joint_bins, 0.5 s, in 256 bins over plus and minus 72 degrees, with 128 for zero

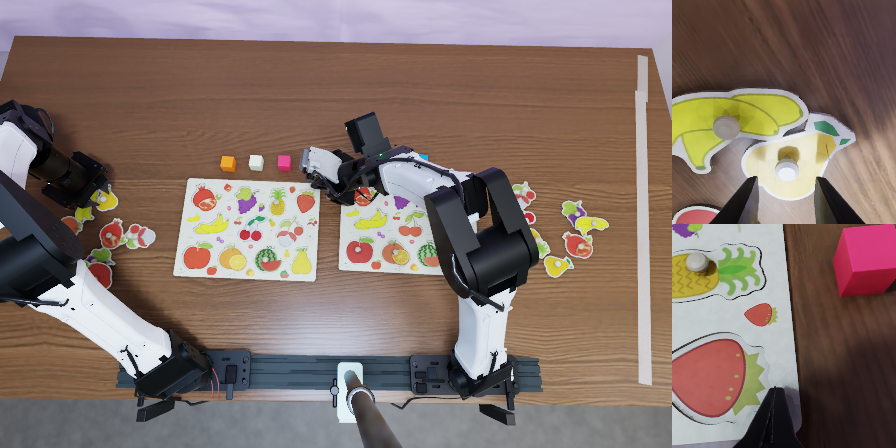R joints 24 124 73 -13 -37 -50, 378 37 19, 7 70 -71, 99 -11 -1, 0. L joints 34 127 96 -59 -2 -25, 342 493 31, -1 1 -100, 87 -49 -2, 29. Camera 60 0 795, 29 -1 -96, 1 -100 1

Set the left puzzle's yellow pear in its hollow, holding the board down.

127 129 127 129 126 126 0 128 129 128 129 128 128 75
